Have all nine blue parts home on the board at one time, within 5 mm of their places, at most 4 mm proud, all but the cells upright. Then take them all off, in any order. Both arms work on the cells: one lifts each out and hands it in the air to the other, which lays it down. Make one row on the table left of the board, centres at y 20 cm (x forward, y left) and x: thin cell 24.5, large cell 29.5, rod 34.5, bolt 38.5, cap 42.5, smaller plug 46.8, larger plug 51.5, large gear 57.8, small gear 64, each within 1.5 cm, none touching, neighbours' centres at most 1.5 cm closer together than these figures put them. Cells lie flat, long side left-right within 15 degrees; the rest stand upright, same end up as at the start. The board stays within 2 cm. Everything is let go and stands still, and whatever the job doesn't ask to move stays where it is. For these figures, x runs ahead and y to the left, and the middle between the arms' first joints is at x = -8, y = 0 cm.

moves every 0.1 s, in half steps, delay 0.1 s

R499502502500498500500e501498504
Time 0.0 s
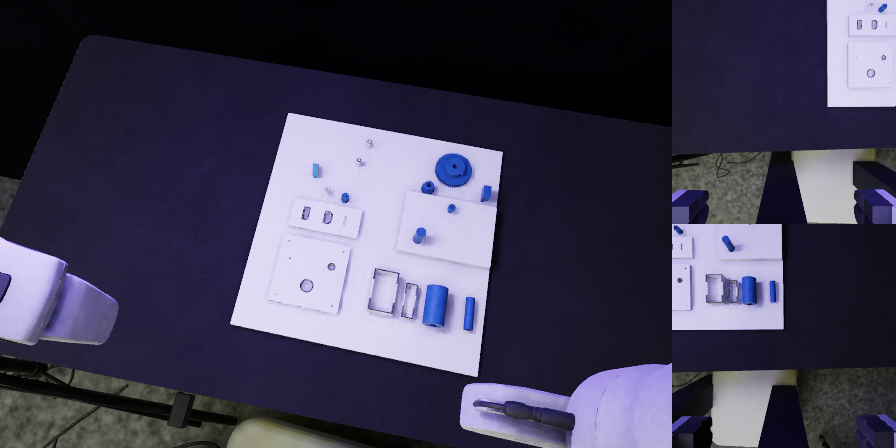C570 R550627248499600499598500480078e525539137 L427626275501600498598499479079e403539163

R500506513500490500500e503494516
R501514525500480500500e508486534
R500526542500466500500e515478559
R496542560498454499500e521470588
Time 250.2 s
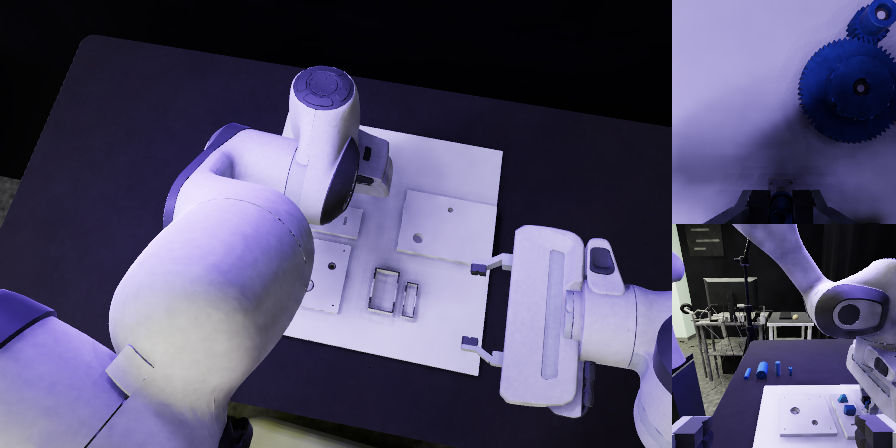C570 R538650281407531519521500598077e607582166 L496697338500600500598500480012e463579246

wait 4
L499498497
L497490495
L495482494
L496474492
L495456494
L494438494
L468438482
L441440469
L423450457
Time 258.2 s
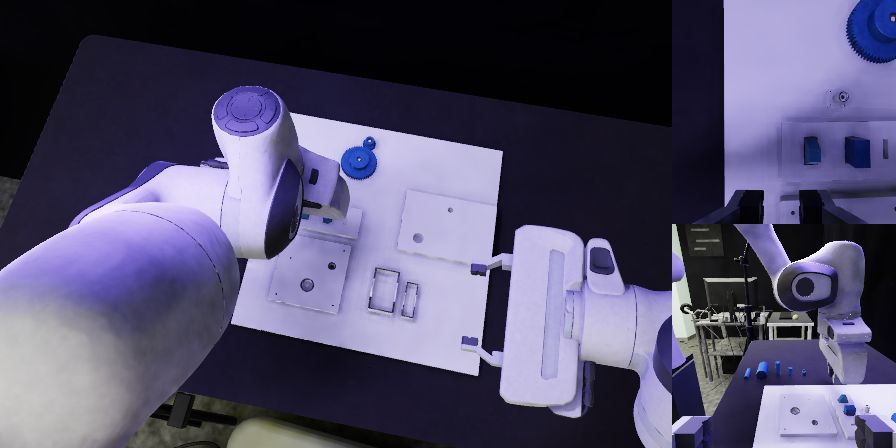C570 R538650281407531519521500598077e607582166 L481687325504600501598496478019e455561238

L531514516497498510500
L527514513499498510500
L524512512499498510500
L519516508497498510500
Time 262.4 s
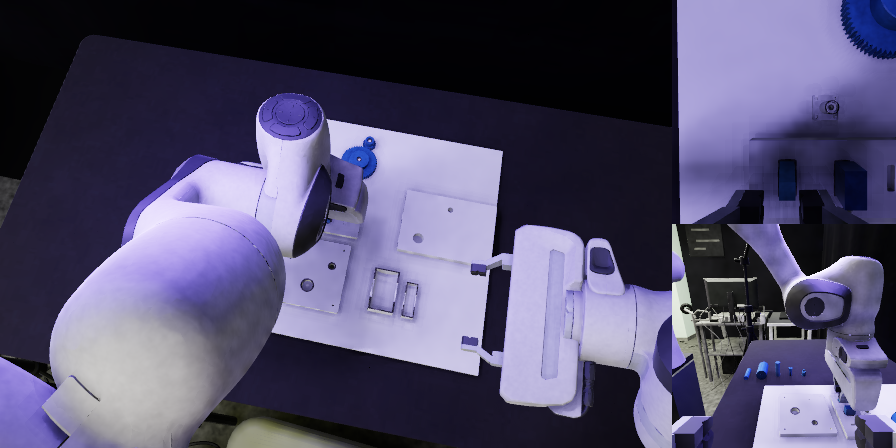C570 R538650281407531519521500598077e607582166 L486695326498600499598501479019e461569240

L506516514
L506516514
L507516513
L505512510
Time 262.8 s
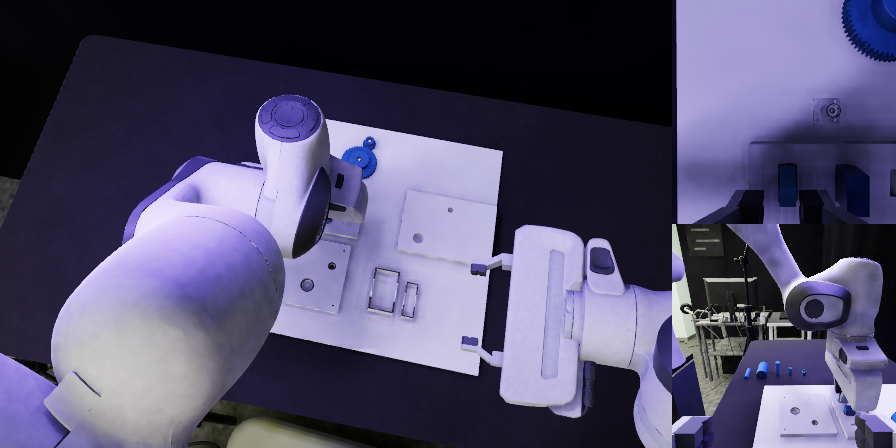C570 R538650281407531519521500598077e607582166 L486695327499600500598501480019e460569241

L506508508
L506502506
L505500504498502499480
L501498503498502499480
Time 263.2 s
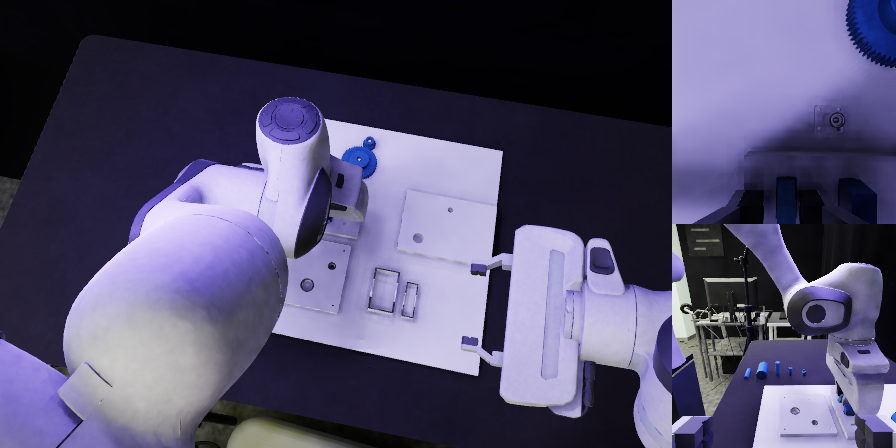C570 R538650281407531519521500598077e607582166 L487697328500600501598500480014e461571242

L498498499498502499491
L496498501498500499491
L496498501497500501491
L496500499
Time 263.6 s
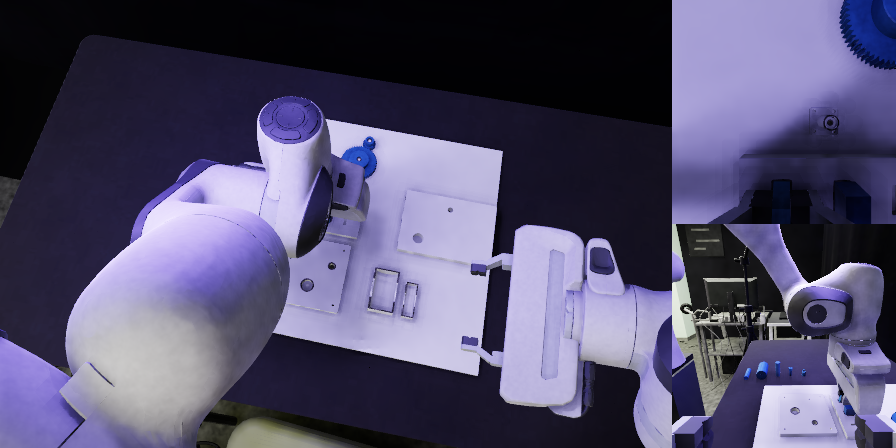C570 R538650281407531519521500598077e607582166 L488697328500600501598500480009e461571242

L496502499
hold
hold
hold
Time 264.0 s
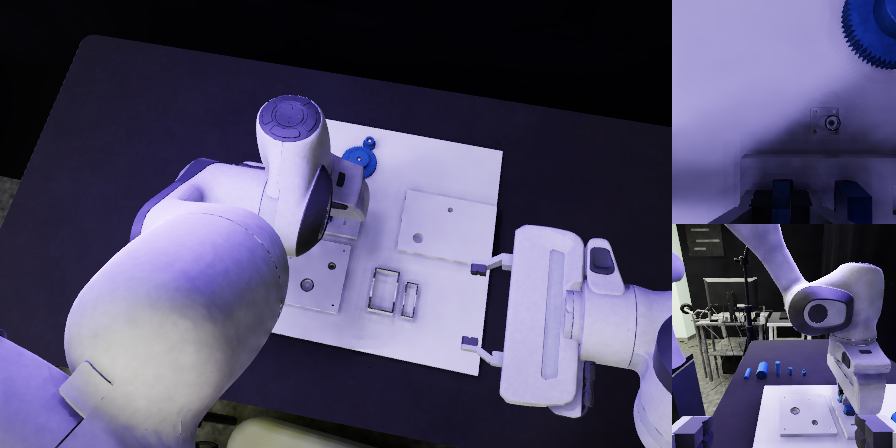C570 R538650281407531519521500598077e607582166 L487697328500600500598500480009e461571242

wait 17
L497496497
L495490494
L495482494
L496472492
L495464494
L495456494
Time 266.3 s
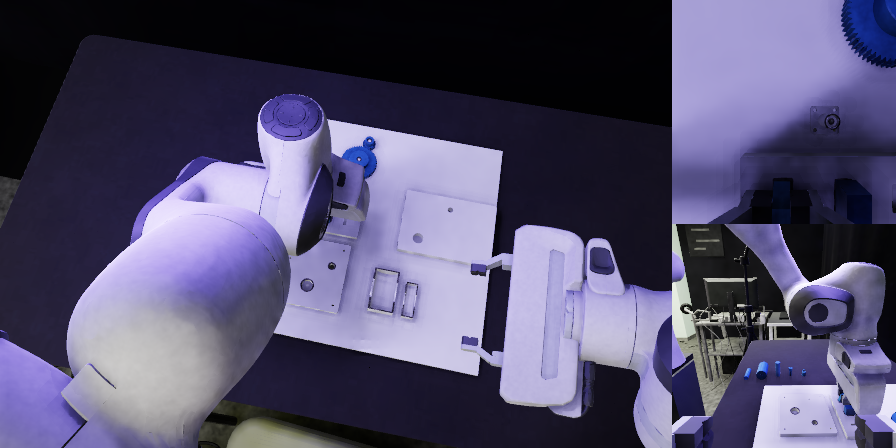C570 R538650281407531519521500598077e607582166 L487697328500600500598500479009e461571242

L483438495
L468420496
L439426494
L409436490
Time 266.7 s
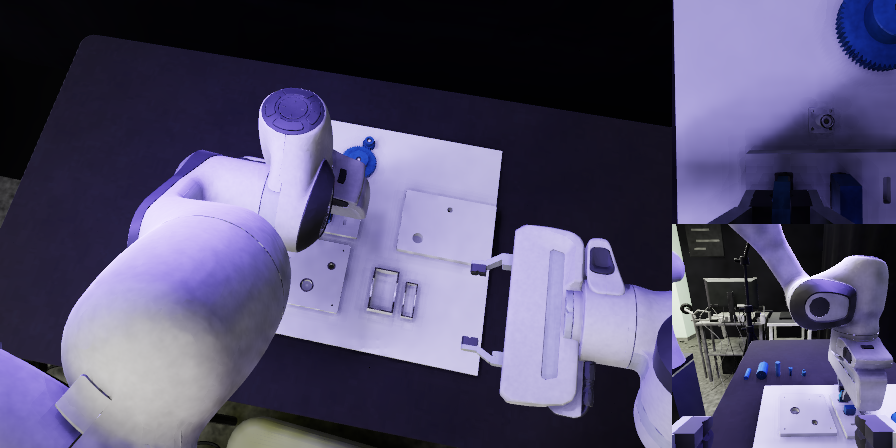C570 R538650281407531519521500598077e607582166 L486693329498600500598502479009e461569241

L400454479
L433466473500500494491
L439470473502500492491
L440472477505502491491
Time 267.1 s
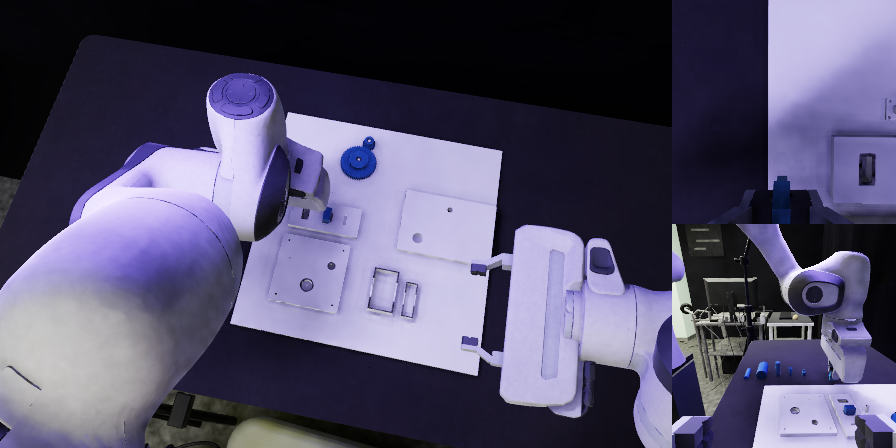C570 R538650281407531519521500598077e607582166 L471690329496600498598504480009e456565241

L429472480505502491491
L447470481505502491491
L449482482503500490491
L457490483505500489491
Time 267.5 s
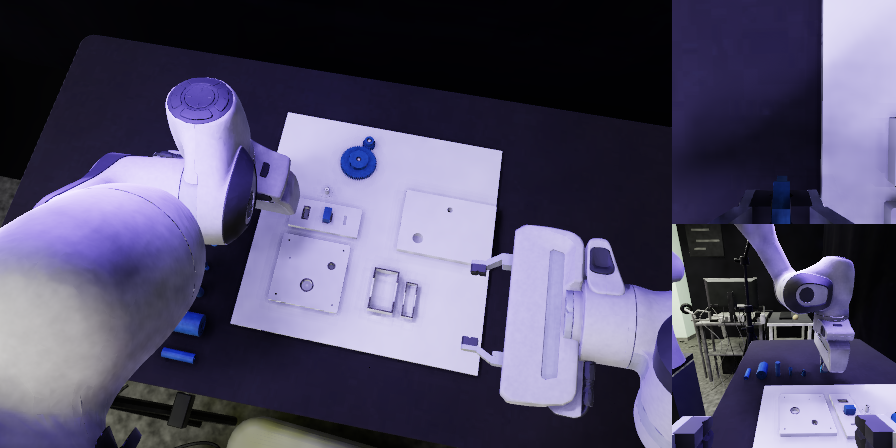C570 R538650281407531519521500598077e607582166 L459690328495600498598504480009e453562242

L461498484505500489491
L473498485505500489491
L493504487505498489491
L509506490506498487491
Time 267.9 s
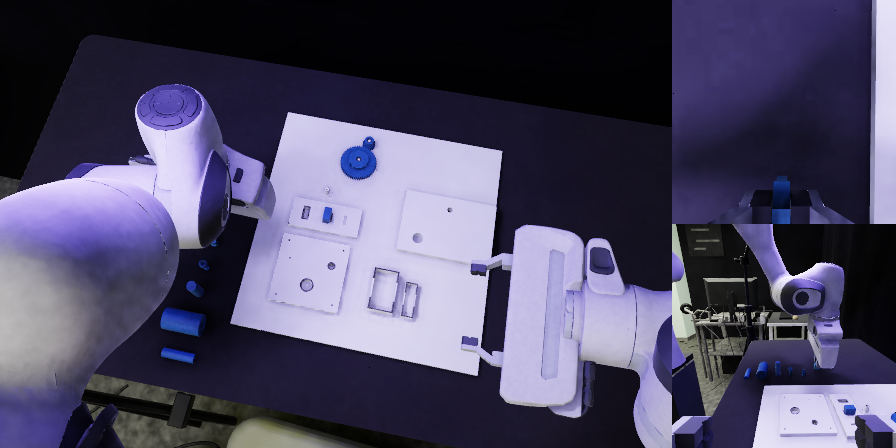C570 R538650281407531519521500598077e607582166 L451693327495600498598505479009e450562244

L519508493505498489491
L520510496505498489491
L518512497507498492491
L516512501507498492491
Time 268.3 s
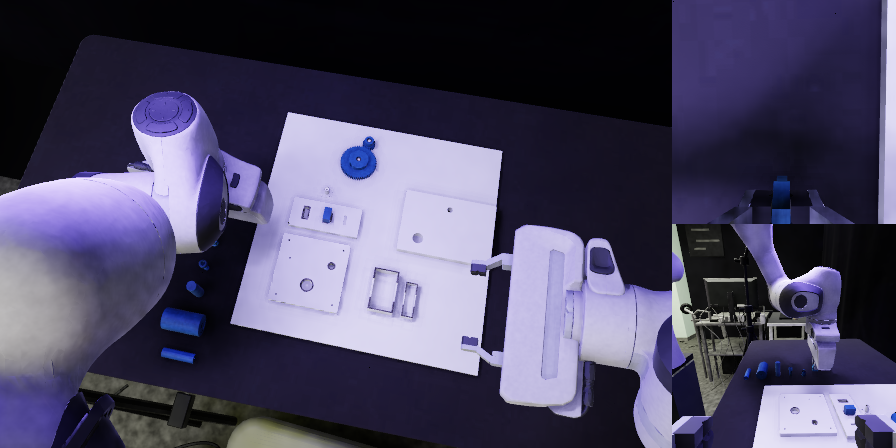C570 R538650281407531519521500598077e607582166 L450695326496600497598503479009e449563245

L516514503507498492491
L516508503507498492491
L517500505507498492491
L519494508507498492491
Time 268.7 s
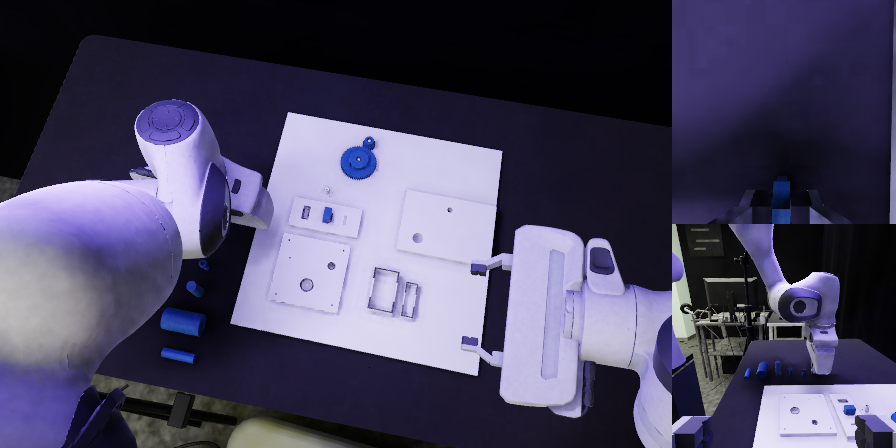C570 R538650281407531519521500598077e607582166 L450698325496600497598503479009e450564246

L519494508507498492491
L519494508507498492491
L519494508507498492491
L515494505505500491491
L512496502504500493491
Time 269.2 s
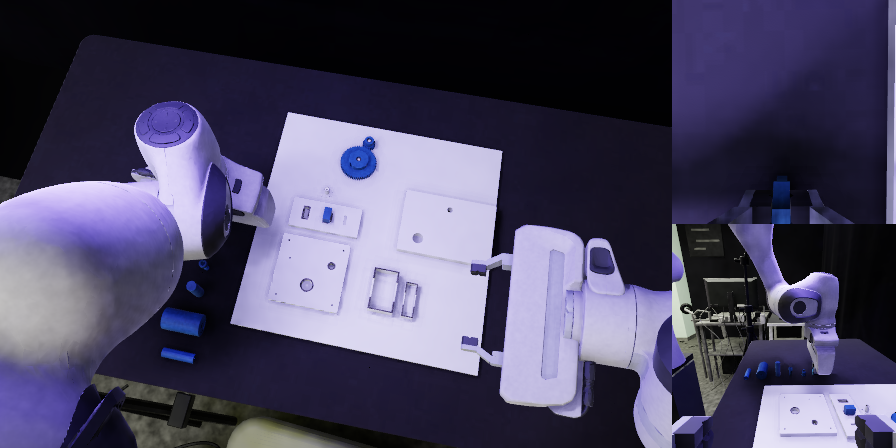C570 R538650281407531519521500598077e607582166 L451698326497600499598502480009e450564246

L509496499
L506498495
L504500495
L504500495
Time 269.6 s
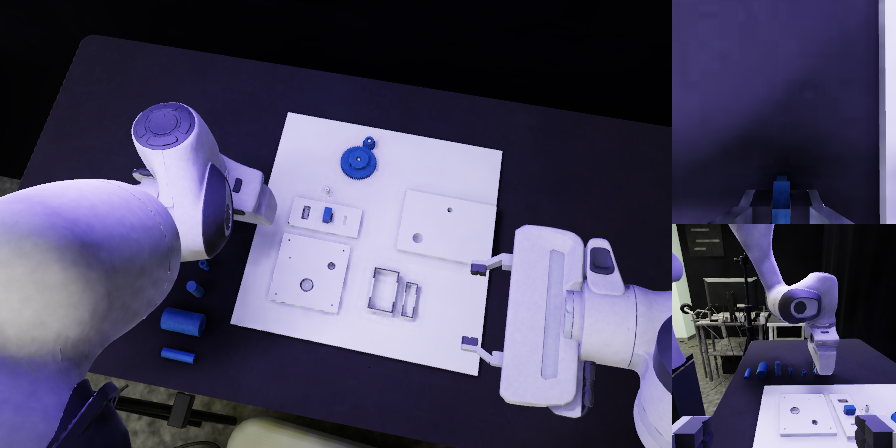C570 R538650281407531519521500598077e607582166 L452698327500600501598501480009e449564247

L504502495
L502502494
L502502494
L502502494
L502502494
L502502494
L502502494
L502502494
L502502494
L501500496
L500498500
L500498500498500499521
L500498500498500499521
L500498500498500499520
hold
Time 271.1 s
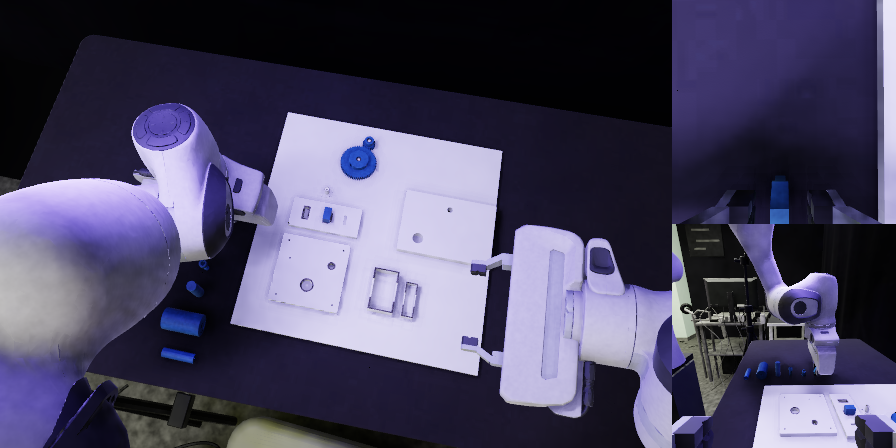C570 R538650281407531519521500598077e607582166 L452698326500600501598500480029e449564247

L497498501
L497498501
hold
L498482499
L497468495
L498442493
L499418491
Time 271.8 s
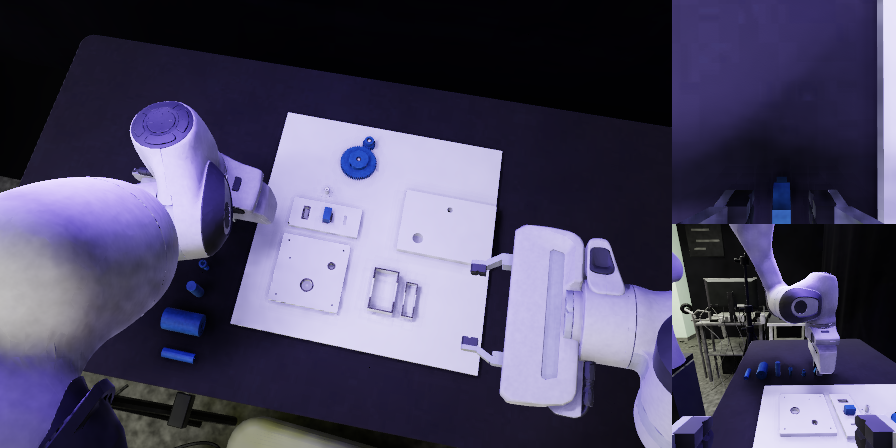C570 R538650281407531519521500598077e607582166 L452697327501600501598499480030e448563246

L499418489
L499428483
L497454476498500506505
L496476472498498506505
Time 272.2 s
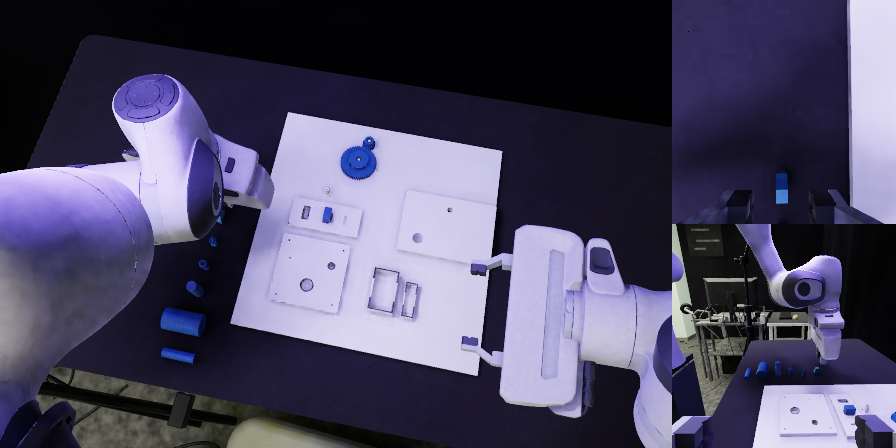C570 R538650281407531519521500598077e607582166 L453687329503600501598497479030e446559243

L494490473498498508505
L495496475498498508500
L494494477498498508500
L496494480498496508500
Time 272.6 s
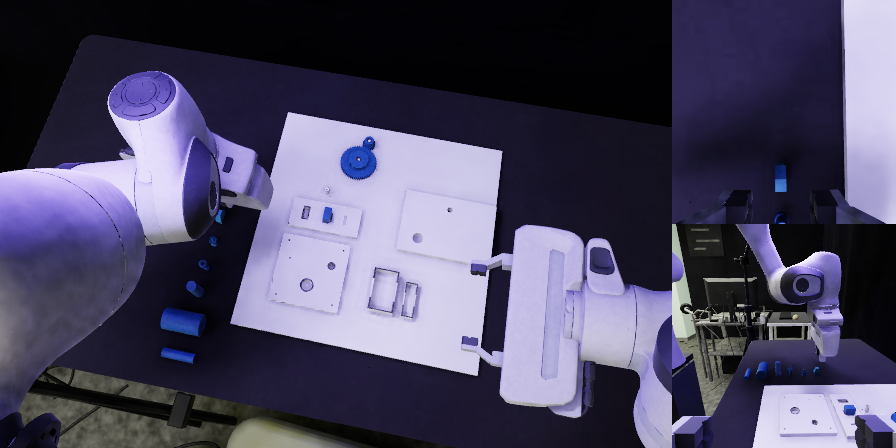C570 R538650281407531519521500598077e607582166 L452686328502600501598498478032e446557242

L497492482498496506500
L500492487
L500492492
L499494497
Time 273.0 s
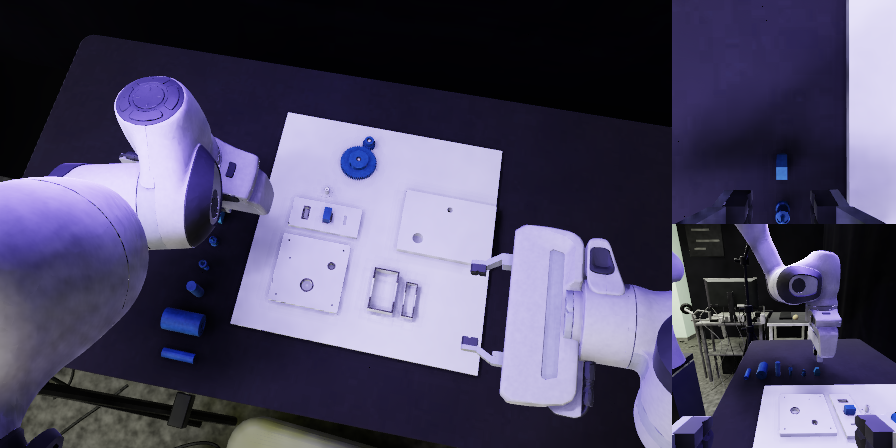C570 R538650281407531519521500598077e607582166 L452686326499600500598501479032e446556240

hold
hold
hold
L499504502
